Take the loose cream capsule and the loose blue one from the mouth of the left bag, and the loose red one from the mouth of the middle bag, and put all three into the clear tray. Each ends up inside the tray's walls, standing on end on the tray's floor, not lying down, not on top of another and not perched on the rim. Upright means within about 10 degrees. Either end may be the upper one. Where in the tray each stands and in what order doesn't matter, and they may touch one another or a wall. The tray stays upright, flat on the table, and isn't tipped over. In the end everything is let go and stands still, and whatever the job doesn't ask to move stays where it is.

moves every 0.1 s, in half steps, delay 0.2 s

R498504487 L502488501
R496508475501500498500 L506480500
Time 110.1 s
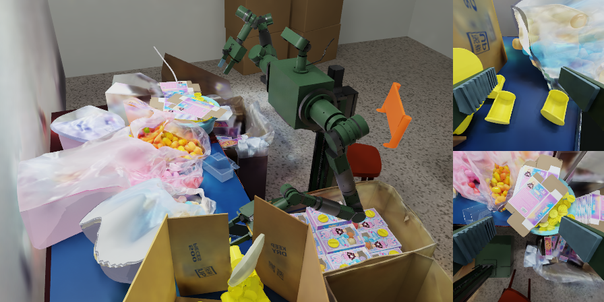C534 R493724773449584482465498594086e542690863 L499790542413536467465500594086e634802587

R496518447498498493500 L510448502
R494524419495496490500 L514424503
R492532399495494485500 L507404509497510497500
R492538388492492480500 L500400513492522493500
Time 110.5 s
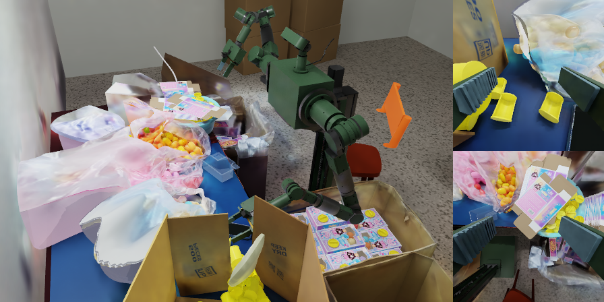C534 R492725764451585479464503593086e543677859 L500782543413537467465500594086e631801580

R496526435497496486500 L497436508494514493500
R496526435497494486466 L484452522483530483463e450148043
R493530397490492479466 L465446532477542477463e407174183
R492538382486490474481 L449458530472550473477e401248323
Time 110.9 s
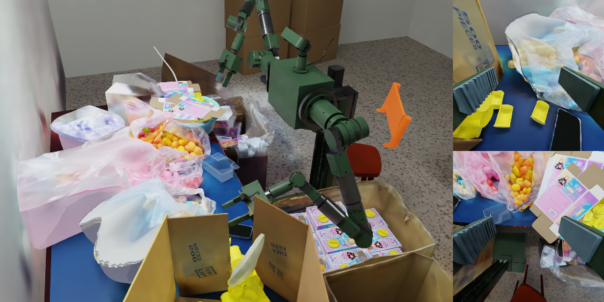C534 R491731745461588472462512592079e534648844 L498767548410538478476500597079e624784536

R492540382486488474500 L434468535476550478495
R494540383485488471500 L430486547482550480500
R494540383485488471500 L430488547483550481500
R494540383485488471500 L428494546483552481500
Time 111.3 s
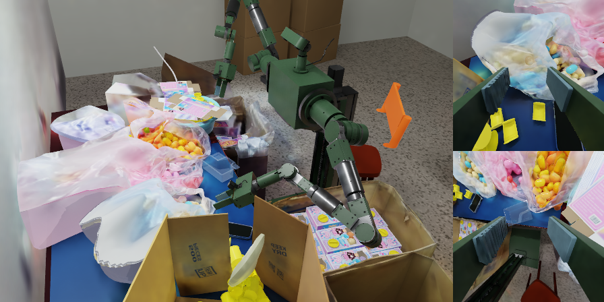C534 R489737720479589460460529587055e512634824 L487761558415552503514518597051e606739498

R494538383485488471500 L427496548485552482500e401478508
R496540383485488471500 L426502550485550482500e389502523
R496542382484488473500 L429514555486550480500
R497542380486490474500 L430530551486548480500
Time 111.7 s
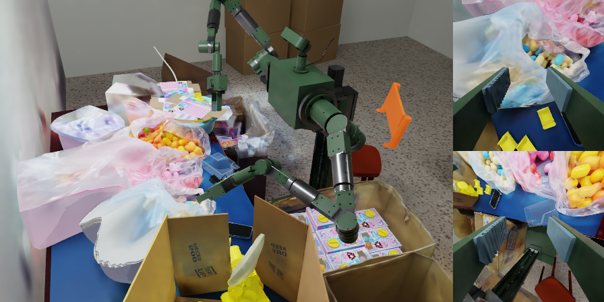C534 R487743695501585448461548578055e485640806 L473762567430567525554526580050e588728497

R495540379488490474500 L429540549488546481500e378530560
R497540380489490479500 L442564541489538483500e398562569
R498540382490492481500 L457586537493532485500
R500534402492494486500 L469588527497518490500
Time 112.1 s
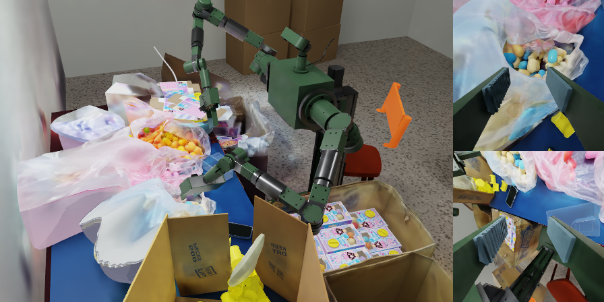C534 R484749670519577439466563570055e463657789 L459769576452579537581525553050e565730505

R502530420495496490500 L473572520e479574546
R503522446498496495500 L483552511e492574540
R503516467499496497500 L491538512
R506510485 L493518506
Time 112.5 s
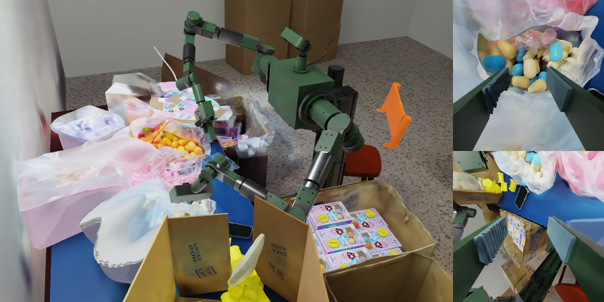C534 R483754652528572436470569566055e454670775 L453784580460582540588522542050e555740514

R504508495 L497506503
R504506499
R504506499
R504506499
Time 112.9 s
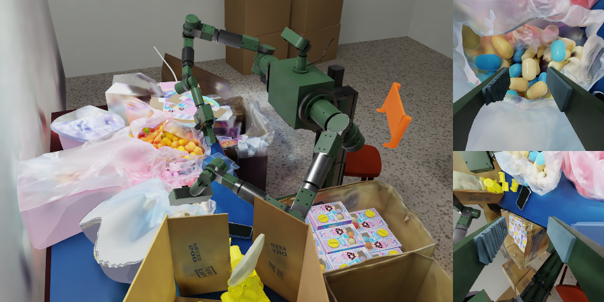C534 R483756648529571436471570565055e453673771 L452788581461582541588521542050e555745517

R504504499
R503504499
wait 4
L499510502
L496522505498500499500
L488544510496500499500
L483560513496500499500e487548540
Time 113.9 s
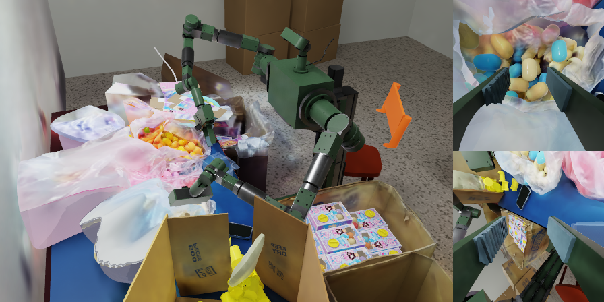C534 R483756647530571436470570565055e453673771 L452789581460582541588521543050e555745517

L484558513e491554542
L487550512
L491532507
L494520504
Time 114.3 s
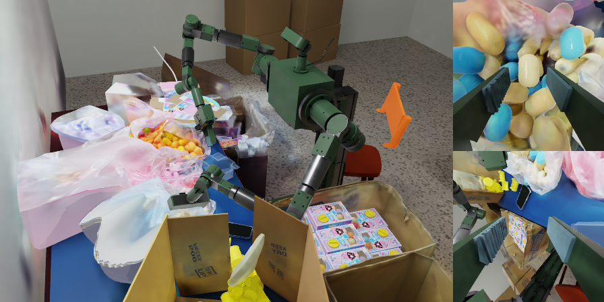C534 R483756647530571436470570565055e453673771 L449799583461584539588521542050e553753524

L497510501498500499471e499518515
L499506502500500500471e499516515
L499504502500500500485
L500500500500500500490
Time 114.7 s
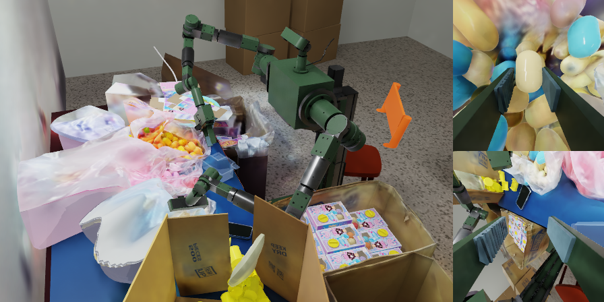C534 R483756647530571436470570565055e453673771 L447804584461584538588522542034e552756527

L499500502500500500490
L500500500500500500490
L500486500
L500472500
L500440500504500499490
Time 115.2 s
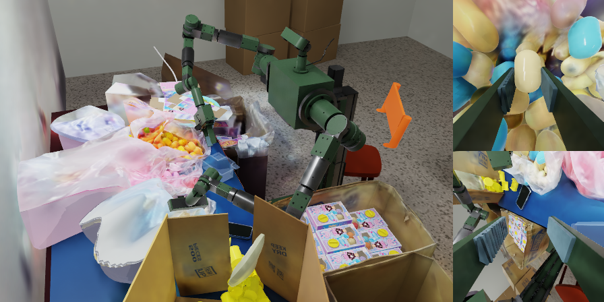C534 R483756647530571436470570565055e453673771 L447804584461584538588522542031e552757527

L500412500508500501490
L521400525519502505490
L543404550528504506490
L563430568535504509490e550542493
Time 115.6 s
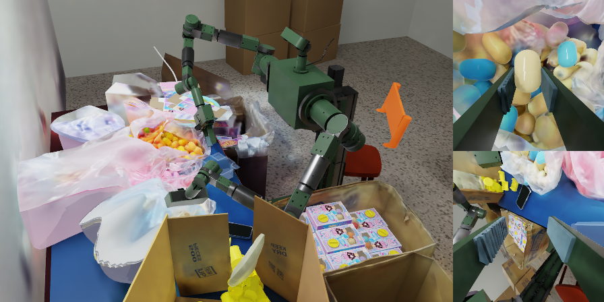C534 R483756647530571436470570565055e453673771 L448791586461581543588519543031e552754525

L574452578540506508490e565566503
L582474585542506507490
L581478587544504508490
L583484588544504508490
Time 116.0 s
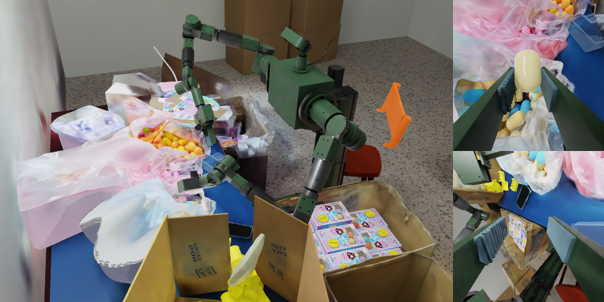C534 R483756647530571436470570565055e453673771 L461776601458564564589514544031e562762524

L583486588544506508490
L580486589538506506490
L575486591534504506490
L556490585526502505490e548562562
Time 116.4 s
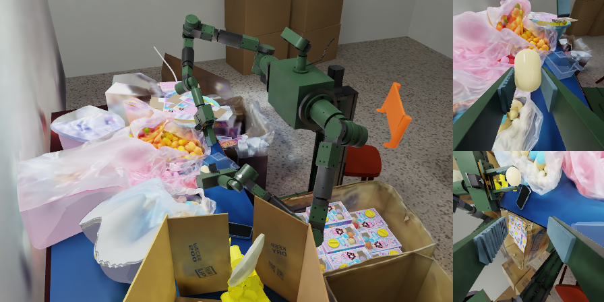C534 R483756647530571436470570565055e453673771 L476772617458542581590506544031e577775528

L537494573516502502490e527550561
L517496553508502501490
L503498533
L499500515
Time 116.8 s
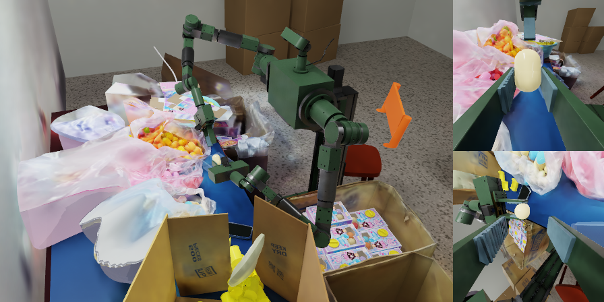C534 R483756647530571436470570565055e453673771 L488769635459524588591501542031e587788539

L501500504
hold
hold
R504506495
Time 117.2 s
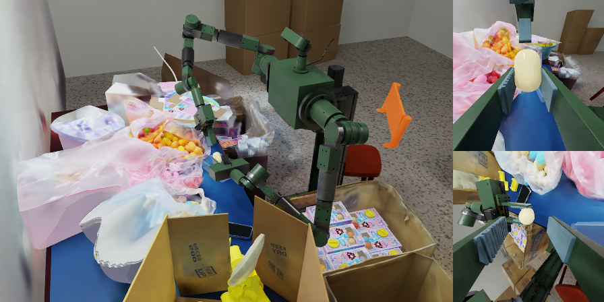C534 R483756647530571436470570565055e452673770 L488769638459523588591501542031e586789542

R510514489
R518528475
R522540463
R521538467
R517534472
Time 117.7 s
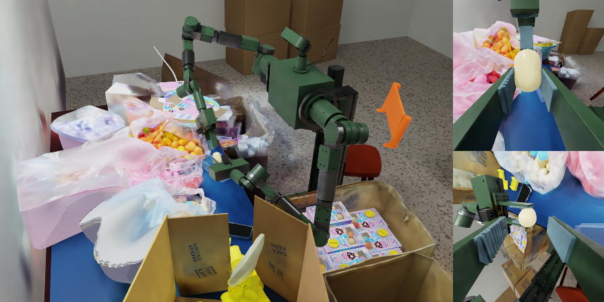C534 R486760644530571436470570564055e452674766 L488769638459523588591501542031e586789542

R511524481
R507514488
R503506492498500499467
R501504498498502499467
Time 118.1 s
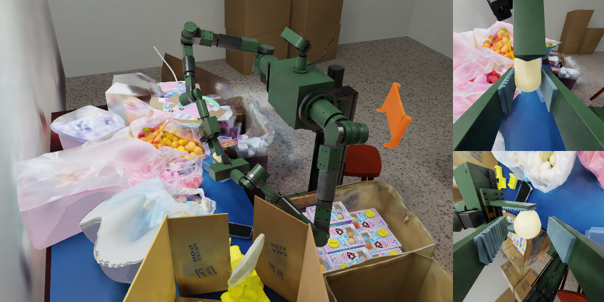C534 R489766638530571436470570564055e451677758 L488769638459523588591501542031e586789542

R500502500500500500481
R498500499500500500490
R501500498500500500490
R500500500500500500490
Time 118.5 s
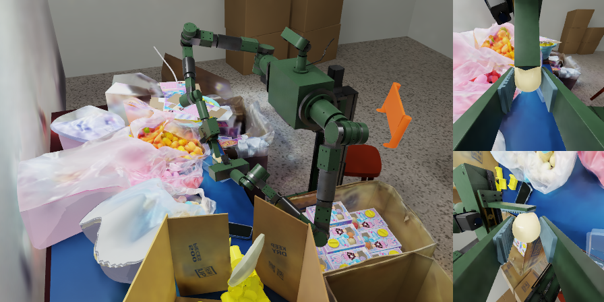C534 R489767638529571436470571564032e451678758 L488769638458523588591502542031e586789542

hold
L498500499500500500518
L501500498500500500518
R497492508 L507496486500500500508
R493484514 L512494474
R487490542508498507490 L508492443497500497500
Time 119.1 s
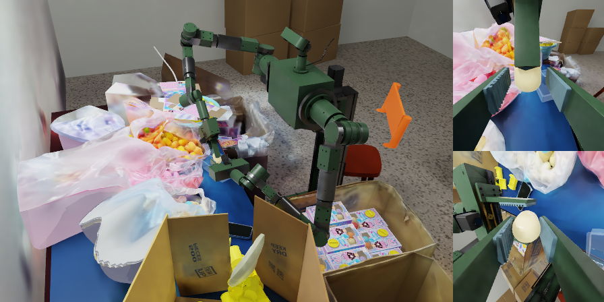C534 R489767638529571436470571564032e451678758 L488769638458523588591501542049e586789542

R483500568515494512490 L504492419491500495500
R482516585525490518490 L473502399484500490500
R482534591532488522490 L446510391479500488500
R482538589533486525490 L428510388477498487500
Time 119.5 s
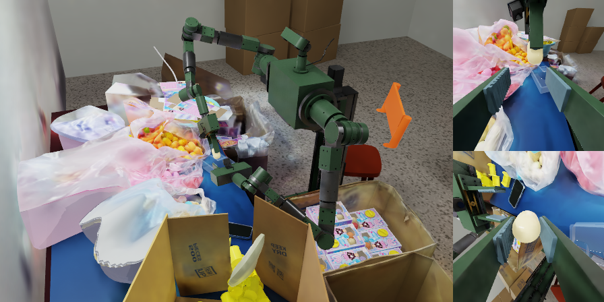C534 R487767648528577443465563569032e453671761 L490768626460528588591499542049e588783533

R485540588535486526490 L426512394475500487500
R485544586537486526490 L421522401473500486500
R485548586537486526490 L419530407475500487500e421448495
R488556581534486523490 L433562446479500488500e436480519
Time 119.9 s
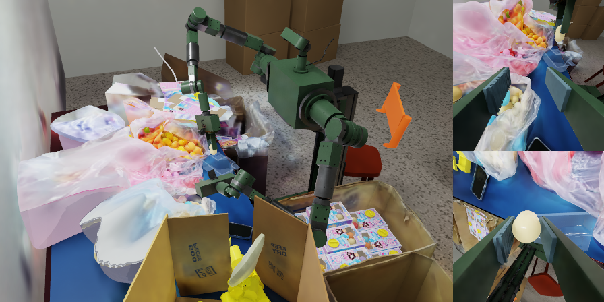C534 R483775667517593467448537577032e460657757 L475772603464546581590497543049e576770523

R487562576531488520490 L444586484483500489500
R491564548520492514490 L467584515489502494500
R497564520512494509490 L481570529
R500546506507496505490 L493548525
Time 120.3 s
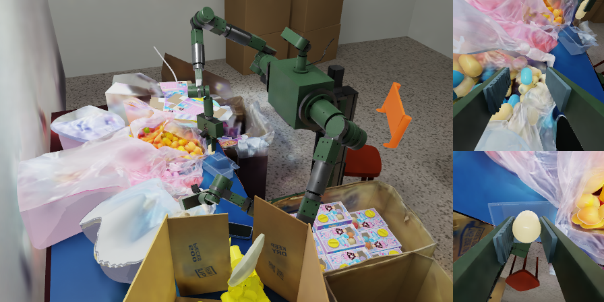C534 R481786682505599489439512578032e467651744 L463785593468560573590495543049e565765525

R501530503 L496532516
R500514500 L498514506
R502504501
hold
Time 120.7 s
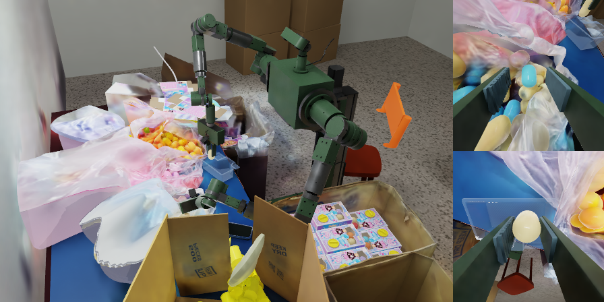C534 R480796685500600495436504576032e468654734 L460795597469561573590496543049e563768529

hold
R500512500 L501508503
R502524501 L502518507499500497500
R503548503504500501490 L499534515497498497500
R505566504505500504490 L494546521495498496500
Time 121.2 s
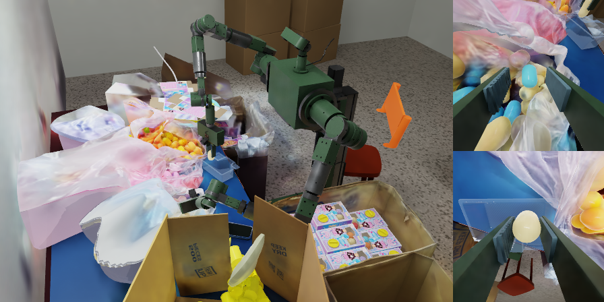C534 R480797686500600495436504577032e468655732 L460796597468561573591497542049e563769530

R505564504 L495546519
R504554501 L496540516
R502538501 L496524511
R502524501 L499516508
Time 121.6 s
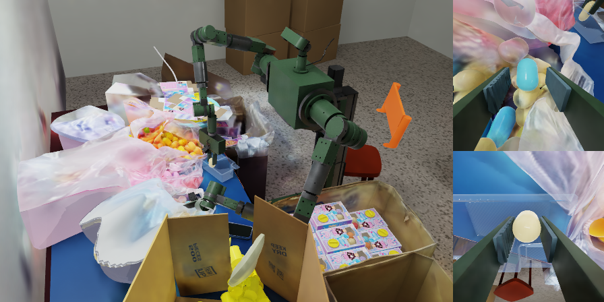C534 R481809686498600497436501577032e468662723 L459805601469564571590496543049e562771533

R502512501500500500514 L499508504500500500472
R501506498500500500511e488512509 L499504502500500500472
Re487510512 L499502502500500500486
L500500500500500500490
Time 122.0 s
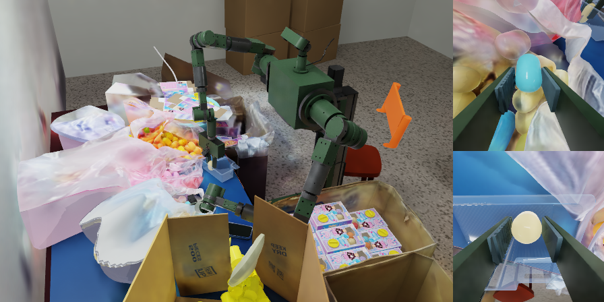C534 R480814686498600498436501577041e467665721 L458808602469564571590496543033e562773534

L500500500500500500490
L500500500500500500490
hold
R500486500 L500486500
R500470500 L500472500
R502438501 L500438500
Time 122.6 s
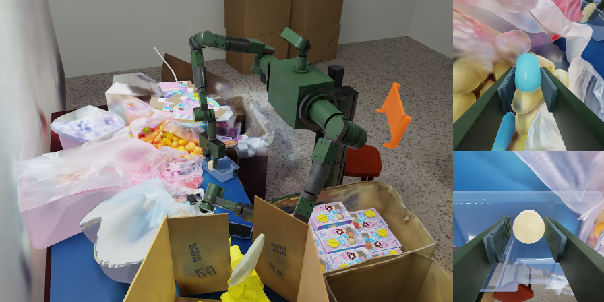C534 R481814686498600498436501577043e466666723 L458808602469564571590495543031e561772534

R498406499 L500410500
R481390493502484501504 L505392510503488491490
R464386487504468501500 L511388521507478481490
R438418477504454501500 L523412541510468472490e488494504
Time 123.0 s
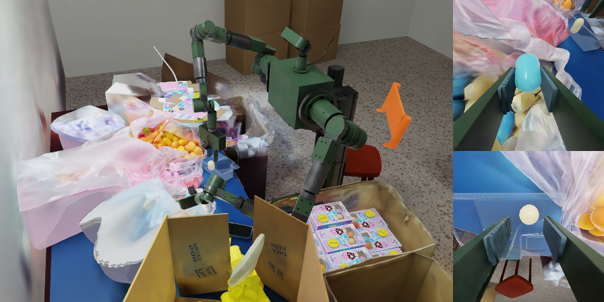C534 R481803686499600498436501577043e467659729 L459798604470564571590494543031e560769532

R419452470506440502500 L534440557514458461490e491512518
R415480469506436502500 L540464566518454457490
R416496474508436503500 L540478566516454457490
R419506470508434503500 L539490563516452457490
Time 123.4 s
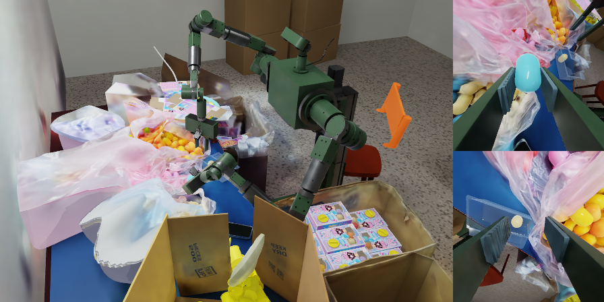C534 R467784681497600502410496543047e464656741 L464777612466565568568467565031e556767533

R421512471508434503500 L536492560516452457490
R419520472508434503500 L534498557517452455490
R417524472508434503500 L532498559517450455490
R419542470508442501500 L532498559517450455490
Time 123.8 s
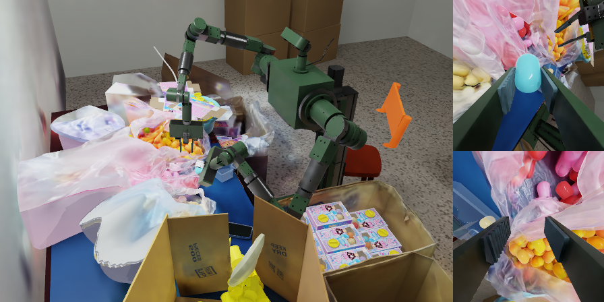C534 R449785676493600505400493493047e459666740 L473775625465569563525442577031e554772541

R424560470506448500500 L532498559518452456490
R448572479504468501500 L529498560519452454490
R471578487502488501500 L527500559517450453490e483528594
R486558493 L525500560517450455490e487528600
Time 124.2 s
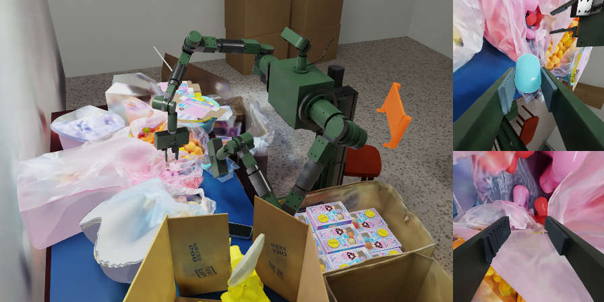C534 R433793670489599506411493455047e456678736 L478775635466573560480432571031e551777552

R491536497 L525500565519450454490
R496516499 L525500565519450454490
R500506500 L525502567517452455490
L521504571517452455490
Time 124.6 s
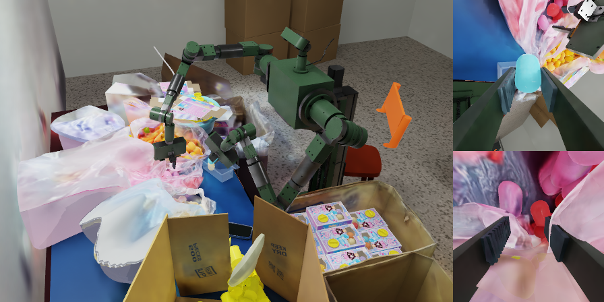C534 R429805668490599506413494451047e454689732 L485775650470576557429442540031e548783574

L517506575518452456490
L518510579518452456490
L519514582517452455490e516504585
L519534582515458459490e532512576
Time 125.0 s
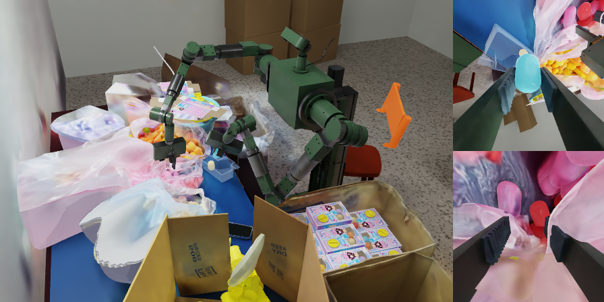C534 R429806668489599506413494450047e454689732 L488776662475578557407465507031e548785592

L516552578515462465490
L511568547510476478490
L505576517503492492490
L502560501e544520514
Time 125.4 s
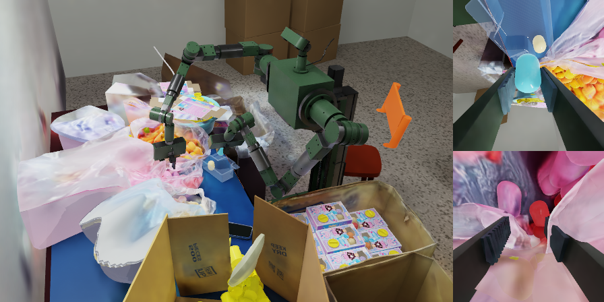C534 R429806668489599506413494450047e454689732 L492785680480578559404497472031e556789610

L503538499e532512518
L502516501
hold
hold
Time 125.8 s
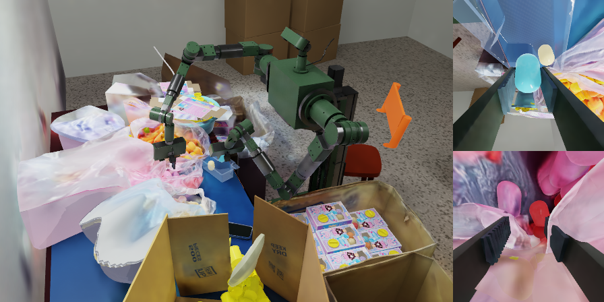C534 R429806668489599506413494450047e454689732 L492795682480578559405499470031e564793612

hold
R492498499499494502500 L499512502
R483496500496486505500 L499522502
R475506499493468512500 L499546502
R469518497491452518500 L499564502
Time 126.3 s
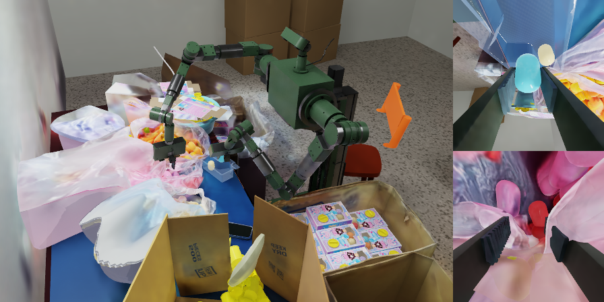C534 R429806668489599506414493449047e454689732 L492796682480578560405499469031e564793612

R475534497492456516500 L502562501
R482544498494464515500 L502552501
R488542498497482508500 L500536500
R492538499 L501522498
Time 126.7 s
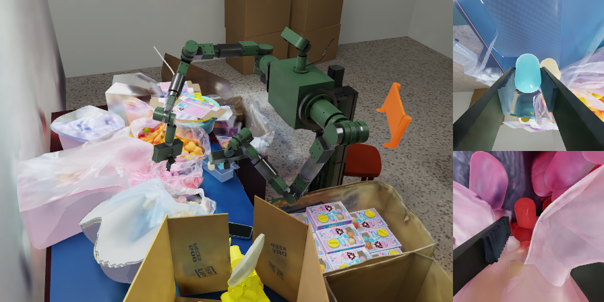C534 R422810666476597494436480426047e453689736 L492808682480578560405499470031e570796610

R494528498 L500510500500500500514
R499518497 L500506500500500500511
R500510500
R500506500
